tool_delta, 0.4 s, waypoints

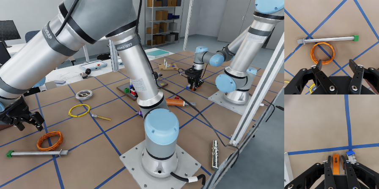R 402 567 966, 0 100 0, -56 0 83, 32. L -514 477 455, 0 100 6, -100 0 4, 84. Camera 579, -1 54 84, 100 1 0

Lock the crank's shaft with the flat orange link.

R500500499500499500468 L500500500500500500501
